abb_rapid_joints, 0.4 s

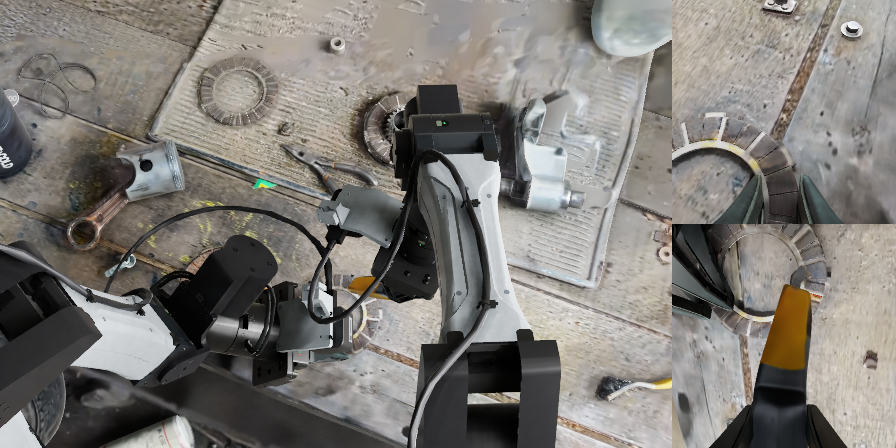R joints 24 124 105 -81 -10 -66, 334 -51 88, -23 9 -97, 97 -1 -23, 25. L joints -28 100 25 30 30 27, 264 -6 16, 31 -73 -61, -92 -38 0, 19. Camera 20 -105 1051, 34 14 -93, 38 -93 0
T_ROB_R: MoveAbsJ [23.8,124.2,105.0,-80.6,-9.8,-65.8], vmax, fine, tool0;
T_ROB_R: g_MoveTo 25.1;
T_ROB_L: MoveAbsJ [-28.3,100.1,25.4,29.8,29.8,26.7], vmax, fine, tool0;
T_ROB_L: g_MoveTo 18.9;

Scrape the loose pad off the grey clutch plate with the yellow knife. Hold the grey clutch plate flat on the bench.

T_ROB_R: MoveAbsJ [23.7,126.2,105.5,-80.8,-9.6,-65.8], vmax, fine, tool0;
T_ROB_R: g_MoveTo 8.2;
T_ROB_L: g_MoveTo 5.1;
